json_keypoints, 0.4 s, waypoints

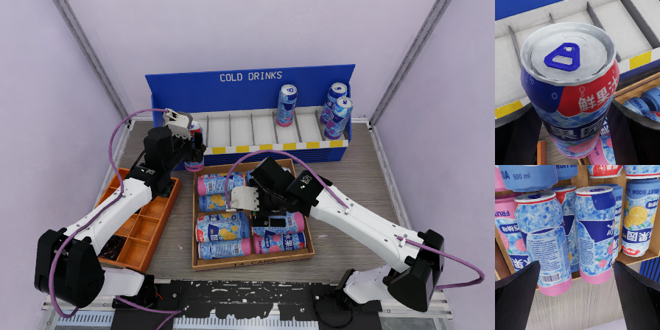R 223 -72 195, 26 36 -89, 95 4 30, 79. L 429 175 238, 90 -28 -33, -29 -96 0, 64. Camera -95 -21 892, 56 2 -83, 1 -100 -2
{"right": {"points": [191.8, -115.5, 302.7, 175.9, -74.0, 180.7, 270.5, -69.8, 210.1]}, "left": {"points": [320.2, 207.7, 277.4, 416.3, 134.2, 238.1, 441.1, 214.9, 238.5]}}

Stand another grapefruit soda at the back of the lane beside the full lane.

{"right": {"points": [181.6, -128.1, 292.5, 152.5, -107.6, 167.5, 250.3, -98.3, 186.3]}, "left": {"points": [323.0, 206.5, 298.1, 429.1, 151.2, 274.3, 441.9, 193.1, 274.4]}}
